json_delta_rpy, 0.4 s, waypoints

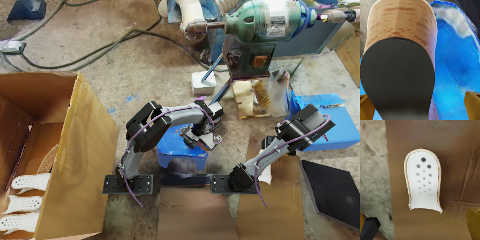R 178 -459 153, 1 18 -98, -19 -97 -18, 93. L 203 -74 238, -3 -1 -100, -76 65 2, 79. Camera -182 5 1137, 47 0 -88, 0 -100 0

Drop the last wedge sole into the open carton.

{"right": {"position": {"x": -0.1, "y": 0.1, "z": -0.1}}, "left": {"position": {"x": 7.3, "y": -10.3, "z": -18.6}, "rotation": {"roll": -2.1, "pitch": -1.6, "yaw": 0.0}, "grip": 0.86}}
